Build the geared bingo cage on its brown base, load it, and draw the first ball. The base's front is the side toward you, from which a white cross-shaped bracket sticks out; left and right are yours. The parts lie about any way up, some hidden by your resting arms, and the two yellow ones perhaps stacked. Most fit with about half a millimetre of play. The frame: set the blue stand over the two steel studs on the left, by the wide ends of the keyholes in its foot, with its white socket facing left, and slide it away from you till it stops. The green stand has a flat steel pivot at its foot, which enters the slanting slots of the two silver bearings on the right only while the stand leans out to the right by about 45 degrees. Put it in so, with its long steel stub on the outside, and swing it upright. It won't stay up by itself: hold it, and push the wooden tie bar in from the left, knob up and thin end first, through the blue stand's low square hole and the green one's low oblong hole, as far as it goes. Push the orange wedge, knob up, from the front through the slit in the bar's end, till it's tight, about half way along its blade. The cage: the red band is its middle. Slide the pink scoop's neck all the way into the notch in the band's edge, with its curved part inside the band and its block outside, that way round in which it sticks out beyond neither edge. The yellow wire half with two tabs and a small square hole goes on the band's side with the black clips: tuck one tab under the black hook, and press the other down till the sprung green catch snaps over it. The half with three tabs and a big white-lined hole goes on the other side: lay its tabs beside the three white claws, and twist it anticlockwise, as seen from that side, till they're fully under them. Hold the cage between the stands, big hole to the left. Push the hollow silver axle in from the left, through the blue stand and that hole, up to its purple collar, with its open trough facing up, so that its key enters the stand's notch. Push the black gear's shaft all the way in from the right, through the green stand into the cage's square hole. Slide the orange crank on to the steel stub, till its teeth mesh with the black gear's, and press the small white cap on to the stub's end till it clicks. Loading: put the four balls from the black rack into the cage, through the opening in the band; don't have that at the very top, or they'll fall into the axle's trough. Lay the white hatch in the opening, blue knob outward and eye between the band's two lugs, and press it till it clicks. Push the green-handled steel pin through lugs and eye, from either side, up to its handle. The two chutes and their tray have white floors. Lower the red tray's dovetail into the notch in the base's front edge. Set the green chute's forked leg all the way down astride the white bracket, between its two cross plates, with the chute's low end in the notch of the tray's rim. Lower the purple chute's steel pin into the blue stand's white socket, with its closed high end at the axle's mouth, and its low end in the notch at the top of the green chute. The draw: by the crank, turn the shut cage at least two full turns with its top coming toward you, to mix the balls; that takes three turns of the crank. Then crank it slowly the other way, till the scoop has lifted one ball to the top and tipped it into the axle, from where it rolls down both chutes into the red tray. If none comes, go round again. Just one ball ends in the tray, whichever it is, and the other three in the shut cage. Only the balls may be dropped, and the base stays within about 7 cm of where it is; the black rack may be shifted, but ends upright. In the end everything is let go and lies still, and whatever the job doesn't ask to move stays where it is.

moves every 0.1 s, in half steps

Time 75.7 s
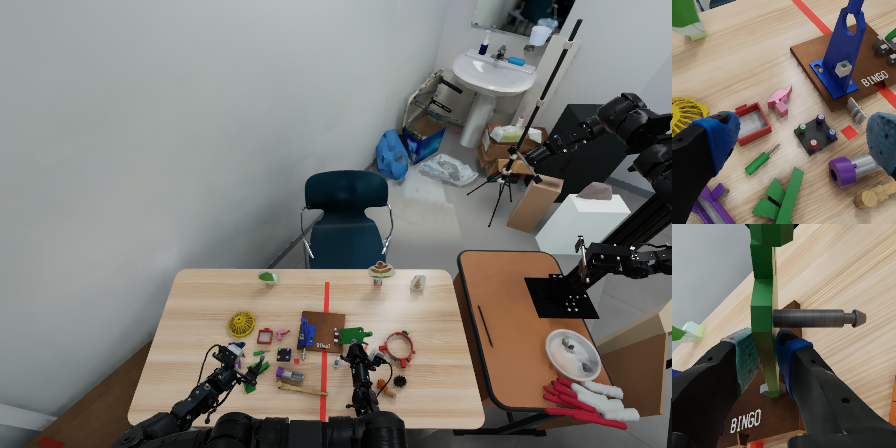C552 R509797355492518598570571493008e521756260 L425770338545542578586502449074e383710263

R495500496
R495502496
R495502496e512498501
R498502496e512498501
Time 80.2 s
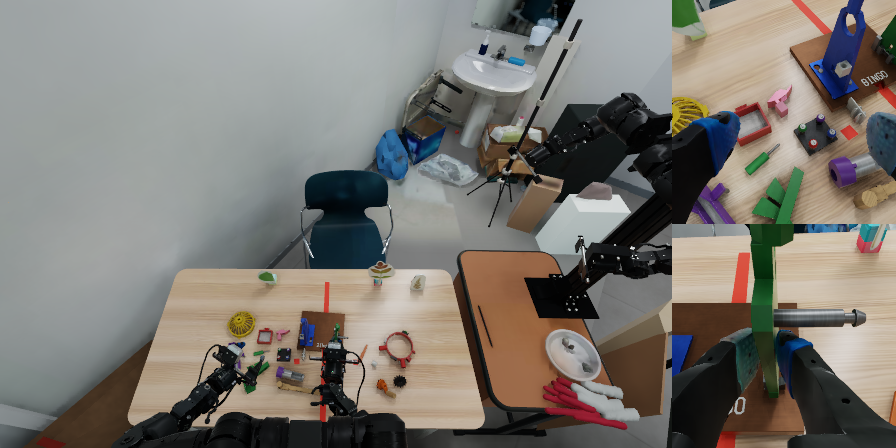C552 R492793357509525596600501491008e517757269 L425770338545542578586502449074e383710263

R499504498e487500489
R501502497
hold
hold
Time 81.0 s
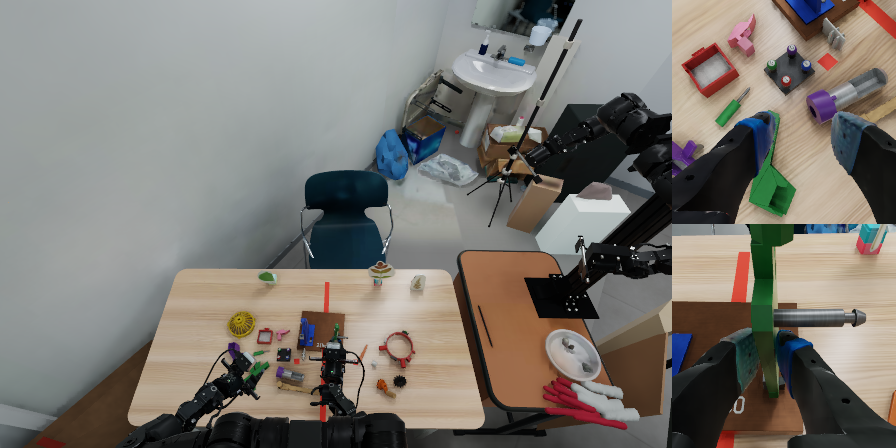C552 R492793357509525597600500491008e516757268 L430785327545569557574506433032e384715262

L542574442466532529500
L540574443466532529500
L533570469478522518500
L528566494491510509500
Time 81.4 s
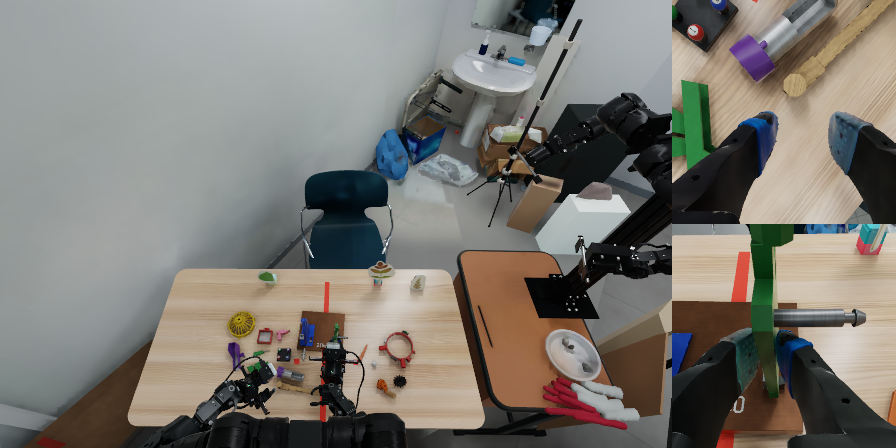C552 R492793357509525597600500491008e516757268 L437800317541585533559503420030e389727262

L509544504497502506500
L505518502
L500504504
L497502504
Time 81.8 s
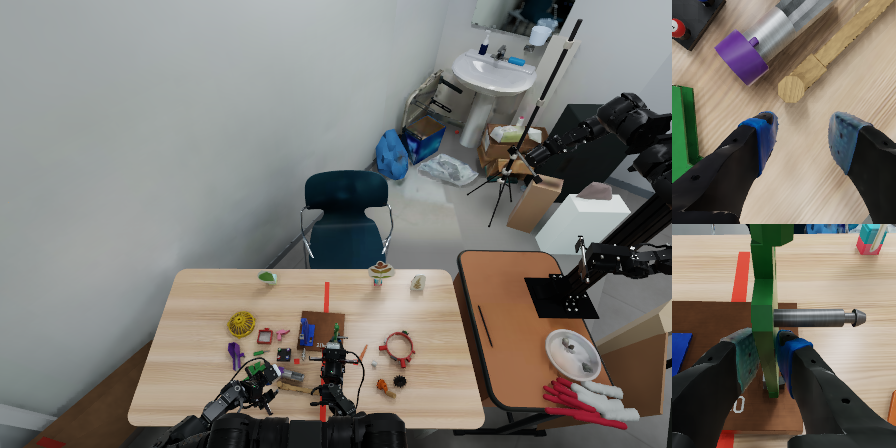C552 R492793357509525597600500491008e516757268 L439804317540586532559503419030e391732263

L497500504
hold
hold
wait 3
L507514505
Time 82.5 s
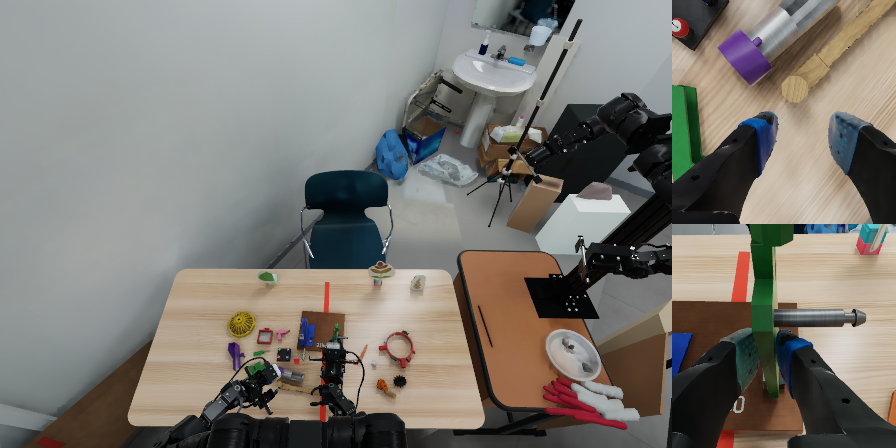C552 R492793357509525597600500491008e516757268 L438804318539586532559503419030e391732263

L512524510
L515524508499502498500
L507514505
L506510506
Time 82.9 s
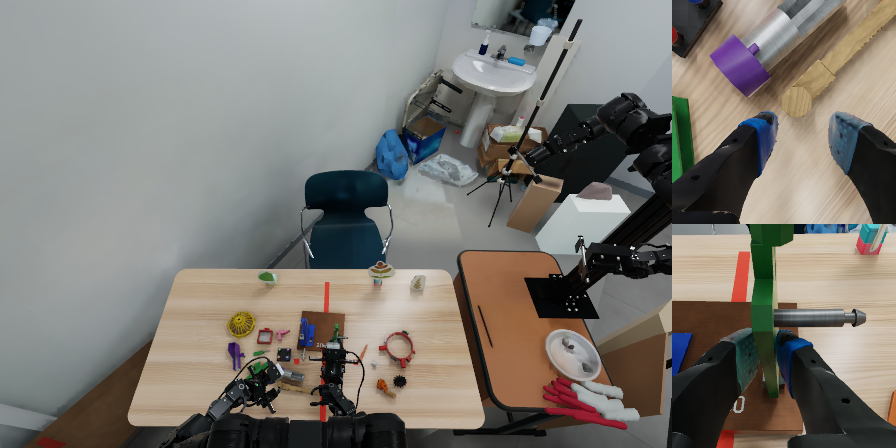C552 R492793357509525596600500491008e516757268 L440808319539586531558503419030e394736264

L508512507
L510512506
L509512504
L509512504
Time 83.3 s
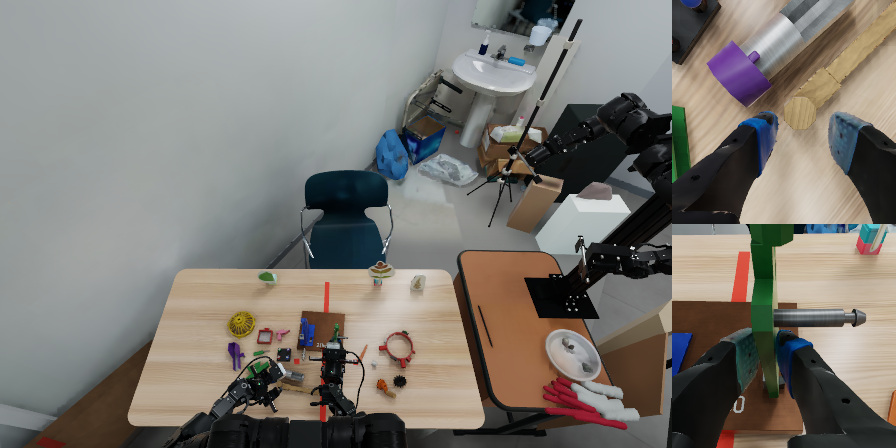C552 R492793357509525596600500491008e516757268 L441811320539586531558503419030e396738265

L509512504
L506506503499500498470
L504502503499500498470
L503500501500500500483
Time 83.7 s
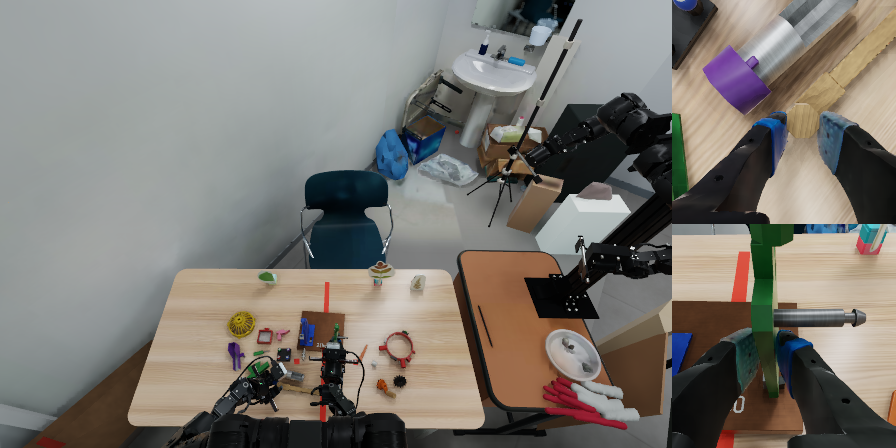C552 R492793357509525596600500491008e516757268 L442812321540586531558503418017e397739266

L503500501502500499483
L504498500501500497483
hold
hold
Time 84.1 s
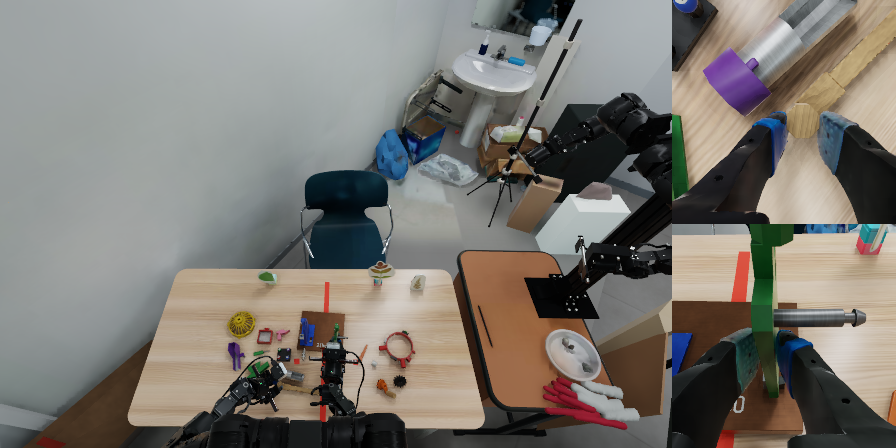C552 R492793357509525596600500491008e516757268 L442812321540586531557503418017e396739266

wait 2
L500476500
L500454500
L489430510
L481420519505500502490
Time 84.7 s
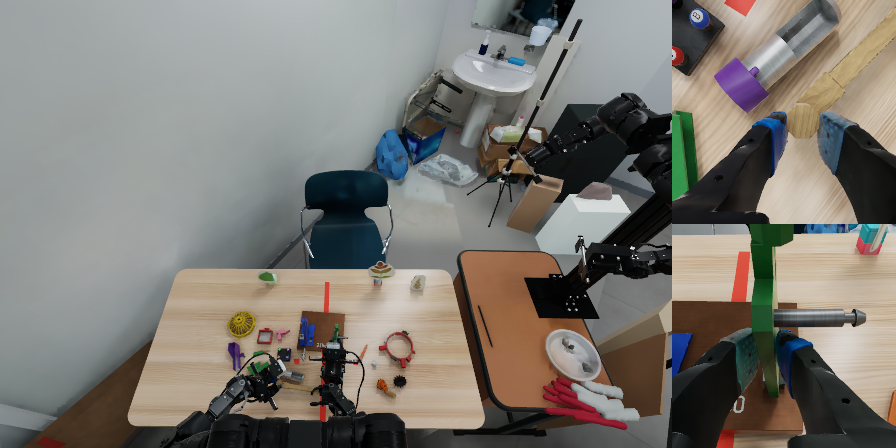C552 R492793357509525596600500491008e516757268 L442803321541586531558501419017e393735266

L452442546513504500490
L426468566519506497490
L400488580521502500490
L398492586521500500490
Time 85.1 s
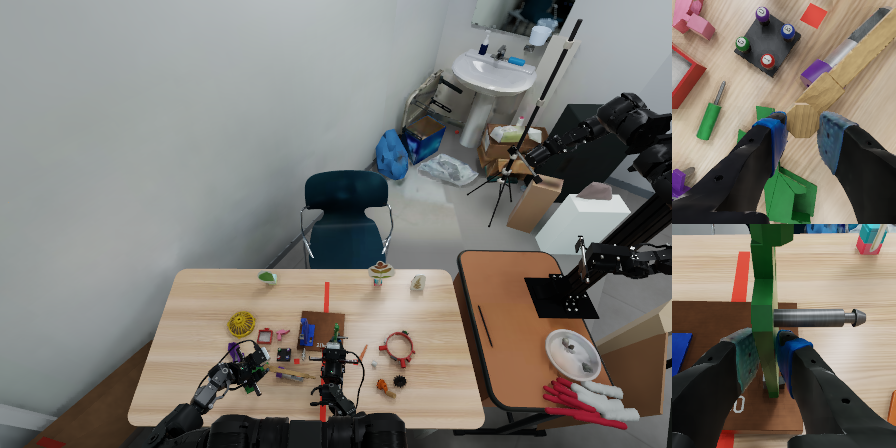C552 R492793357509525596600500491008e516757268 L429796333546580539554510417017e390730269

L399494583520500499490
L400492585520500499490
L410494586514498497490e506490571
L418496589510494497490e508474597
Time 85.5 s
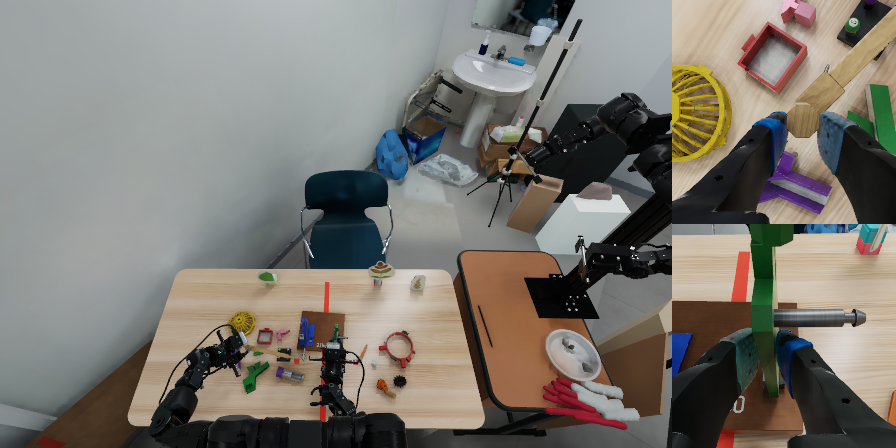C552 R492793357509525596600500491008e516757268 L412795350549573548554518418017e392731279

L466506581483474507490
L518514577456456512490
L568524552465472503490
L561534534481486503490
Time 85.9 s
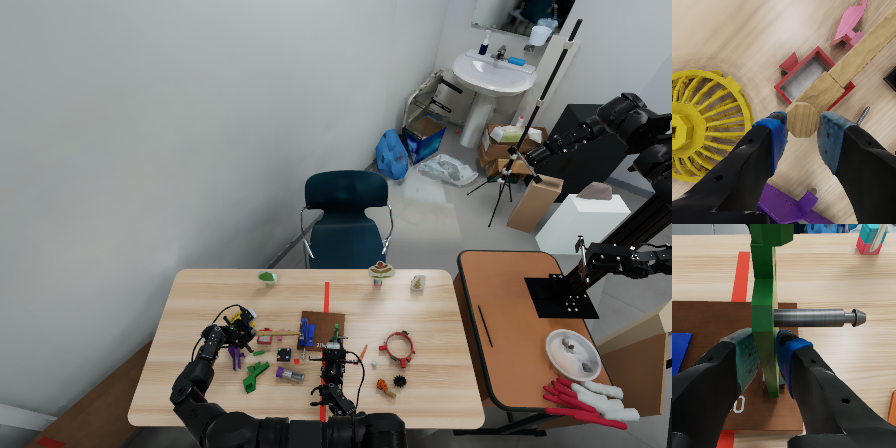C552 R492793357509525596600500491008e516757268 L417799363537584540570504429018e399731294

L520532508488490504490
L496512502495494503490
L493500504
L496498505e495486507
